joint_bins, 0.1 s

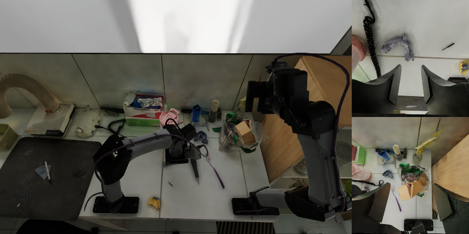R joints 21 76 116 -76 17 11, 276 -254 424, 83 -1 -55, 0 -100 1, 87. L joints -53 103 74 -57 3 34, 193 70 75, -1 -9 -100, -100 -5 1, 39. Camera -159 34 956, 57 1 -82, 1 -100 -1

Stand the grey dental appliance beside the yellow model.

128 128 128 128 128 128 255 128 127 127 129 128 128 118
